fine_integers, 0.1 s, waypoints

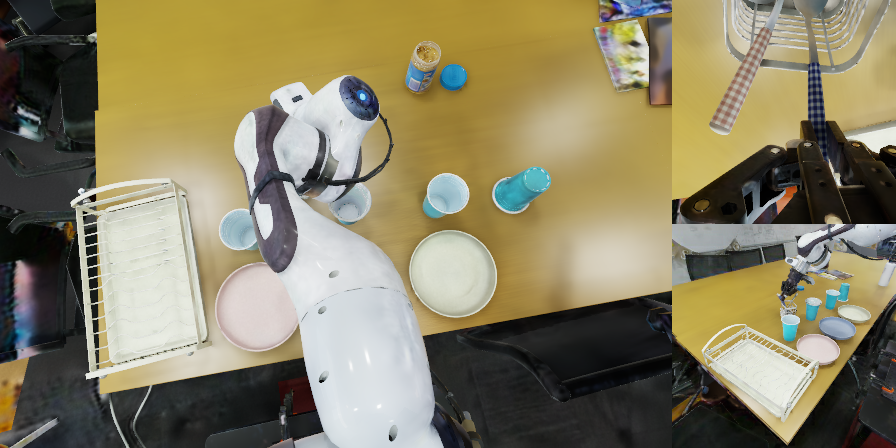R 768 -14 156, 22 49 -85, -91 42 0, 14. Camera 433 -97 864, 22 -3 -98, -22 -98 -2
76821,-1416,15625,-14239,22205,4130,1387

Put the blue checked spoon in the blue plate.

76690,-312,22824,-14233,22383,4341,50
